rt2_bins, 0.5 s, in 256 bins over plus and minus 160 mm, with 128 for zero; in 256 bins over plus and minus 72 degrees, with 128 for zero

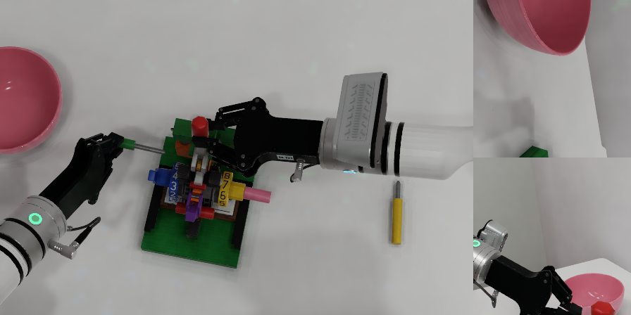R 399 19 190, 25 94 -25, 95 -29 -11, 18. L 413 131 134, 71 -48 -52, 50 -19 85, 11. Camera 102 9 1035, 30 -3 -95, -9 -100 0

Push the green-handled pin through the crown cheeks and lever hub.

0 128 128 128 128 128 128 255 128 113 128 125 127 129 255
